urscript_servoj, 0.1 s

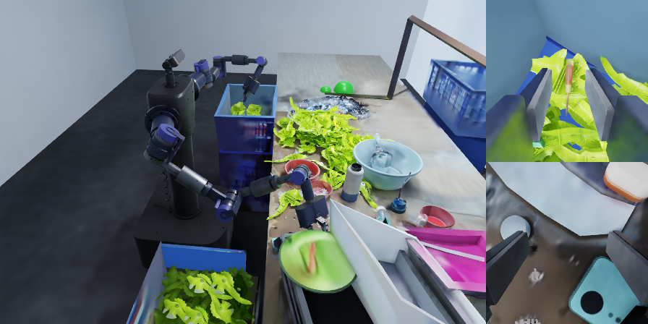R joints 146 -70 -77 -63 -16 99 34, 724 -554 67, 32 -35 -88, -74 -67 1, 63. L joints -9 -13 6 -100 -112 114 133, 258 699 153, -44 -25 -86, -49 87 0, 26. Camera 494 -1560 1135, -9 82 -56, 99 11 0
servoj([2.5477, -1.2164, -1.3452, -1.0969, -0.2795, 1.7301, 0.5948]) # right
rq_move(78) # right
servoj([-0.1501, -0.2202, 0.1053, -1.7373, -1.9619, 1.9909, 2.3177]) # left
rq_move(180) # left

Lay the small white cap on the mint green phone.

servoj([2.6154, -1.2235, -1.3532, -0.9162, -0.2654, 1.5903, 0.5632]) # right
rq_move(77) # right
rq_move(182) # left
